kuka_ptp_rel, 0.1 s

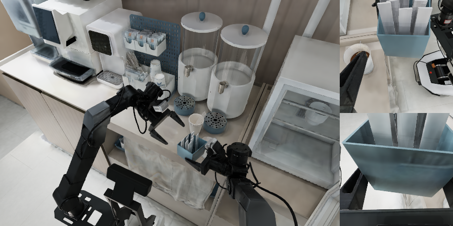R joints 20 101 -51 -25 55 -19, 314 -72 177, 21 95 -23, 98 -22 -2, 79. L joints -24 129 -130 62 -69 59, 335 23 222, -20 -92 -34, -98 21 0, 100. Camera -127 -186 880, 61 29 -73, 43 -90 -1

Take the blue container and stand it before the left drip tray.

R: GRIP(72.1)
L: PTP_REL {A1 -0.75, A2 -0.07, A3 1.72, A4 -3.20, A5 0.26, A6 -1.45}
L: GRIP(101.2)
